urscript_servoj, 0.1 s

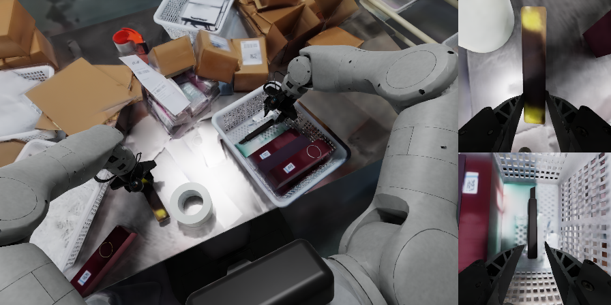R joints -162 47 115 -68 44 -20 46, 467 -318 62, 4 29 -96, 97 21 10, 43. L joints 167 72 -114 -74 -5 -42 -31, 415 187 26, -20 -4 -98, -17 99 0, 36. Camera 117 6 808, 36 -16 -92, -41 -91 0
servoj([-2.8356, 0.8177, 2.0062, -1.1883, 0.7605, -0.3407, 0.8000]) # right
rq_move(121) # right
servoj([2.9108, 1.2495, -1.9980, -1.2874, -0.0920, -0.7359, -0.5412]) # left
rq_move(143) # left

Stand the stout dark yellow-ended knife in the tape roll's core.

rq_move(119) # right
servoj([2.8500, 1.2704, -1.9497, -1.3205, -0.1229, -0.7468, -0.5173]) # left
rq_move(255) # left
